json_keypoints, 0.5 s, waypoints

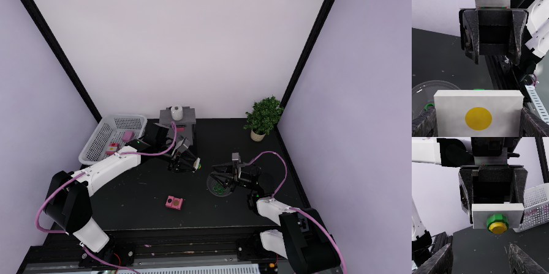R 226 -113 250, 24 96 15, 94 -19 -30, 39. L 260 -37 249, -27 -92 -27, -94 18 31, 53. Camera -113 -54 847, 65 -4 -76, -4 -100 2
{"right": {"points": [196.9, -227.9, 231.5, 198.6, -107.4, 258.8, 253.7, -118.6, 241.3]}, "left": {"points": [291.5, 74.4, 281.9, 225.4, -30.0, 260.3, 293.8, -43.1, 238.0]}}

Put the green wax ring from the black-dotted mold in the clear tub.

{"right": {"points": [202.3, -216.1, 216.4, 208.4, -95.2, 240.6, 260.9, -107.5, 219.5]}, "left": {"points": [289.3, 76.1, 273.9, 225.3, -28.2, 254.0, 282.1, -40.5, 232.3]}}
